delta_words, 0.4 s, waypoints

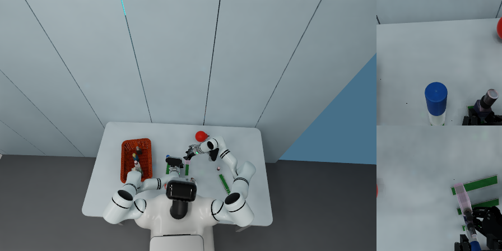R 1 1327 586, -46 87 18, -36 0 -93, 33. L -59 1444 582, 7 74 67, 99 0 -11, 17. Camera 1470, 1 85 52, 100 -1 0

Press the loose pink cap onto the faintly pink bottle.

R right 124 down 11 near 16 tipaway 1 cw 3 tipleft 2 open 2 L left 1 up 8 near 7 tipaway 0 open 12
